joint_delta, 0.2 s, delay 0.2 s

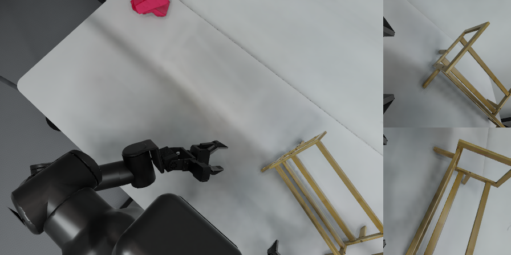R joints 55 -8 -24 -134 -9 24 30, 246 -330 144, 77 22 -60, 27 -96 -1, 107. L joints 26 26 -28 -126 -28 20 -21, 319 28 148, 64 -61 -47, -77 -47 -44, 74. Camera 174 48 1052, 17 15 -98, 66 -75 0

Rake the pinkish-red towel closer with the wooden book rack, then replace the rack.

L411473424549441501467492
